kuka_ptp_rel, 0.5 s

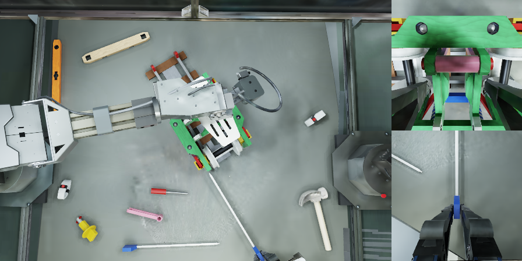R joints 45 13 20 -18 60 -66, -214 -166 51, 22 14 -96, 52 -85 -1, 9. L joints 14 35 -28 0 83 -20, 113 -32 109, 1 -1 -100, -85 -53 0, 66. Camera -4 0 845, 13 -1 -99, 1 -100 1

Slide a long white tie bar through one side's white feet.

R: GRIP(0.0)
L: PTP_REL {A1 -0.01, A2 -0.21, A3 0.41, A4 0.00, A5 -0.15, A6 -0.01}
L: GRIP(66.9)
